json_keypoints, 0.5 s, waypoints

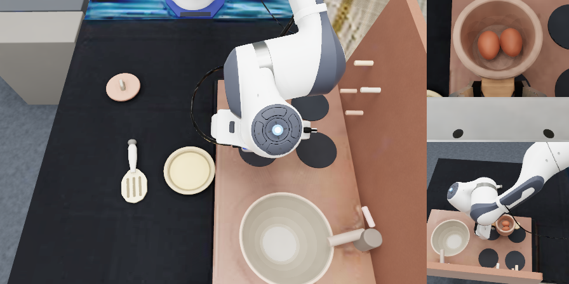R 598 175 129, -51 2 -86, 5 100 0, 36. Camera 946 94 737, -46 -2 -89, -1 100 -2
{"arm": {"points": [658.6, 172.9, 232.4, 596.6, 147.5, 129.0, 599.1, 203.2, 128.8]}}

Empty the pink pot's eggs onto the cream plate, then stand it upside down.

{"arm": {"points": [653.0, 171.5, 248.1, 606.3, 152.8, 138.7, 602.7, 172.5, 138.7]}}
